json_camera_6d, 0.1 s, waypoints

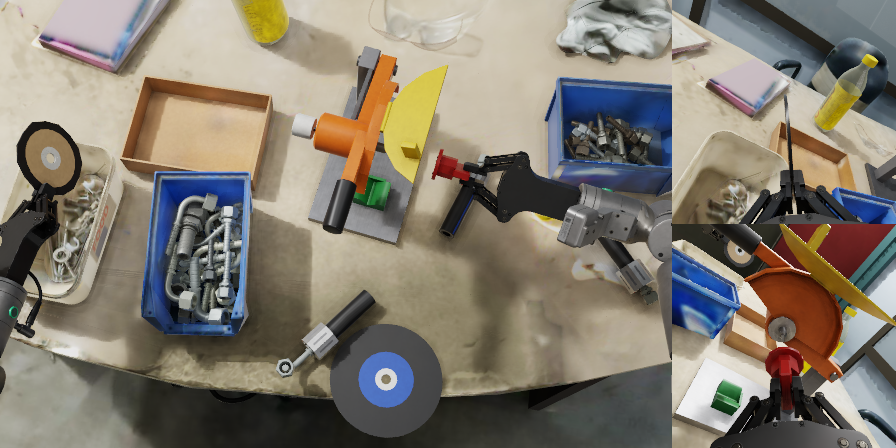R 169 -64 1001, -95 -29 11, 24 -91 -34, 10. L -370 -43 1000, 17 -83 53, 84 -16 -52, 2. Camera 1100, 0 -34 -94
{"right": {"position": [0.169, -0.064, 1.001], "rotation": [-0.196, 0.301, -0.933, 0.241, -0.908, -0.343], "gripper": 0.010}, "left": {"position": [-0.370, -0.043, 1.000], "rotation": [-0.512, -0.530, -0.676, 0.843, -0.157, -0.515], "gripper": 0.002}}

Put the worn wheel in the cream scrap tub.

{"right": {"position": [0.168, -0.063, 1.001], "rotation": [-0.196, 0.301, -0.933, 0.241, -0.908, -0.343], "gripper": 0.000}, "left": {"position": [-0.385, -0.026, 1.031], "rotation": [-0.582, -0.634, -0.509, 0.784, -0.273, -0.557], "gripper": 0.000}}
